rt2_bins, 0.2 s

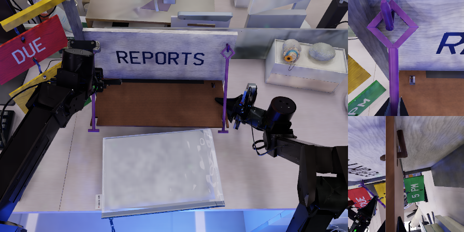R 470 -210 149, 58 81 -9, -17 2 -98, 6. L 513 144 261, 77 -5 -63, -8 -100 -3, 7. Camera 6 -6 899, 49 -7 -87, -10 -99 3

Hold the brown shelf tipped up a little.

0 128 128 128 128 128 128 255 129 128 126 127 120 128 255
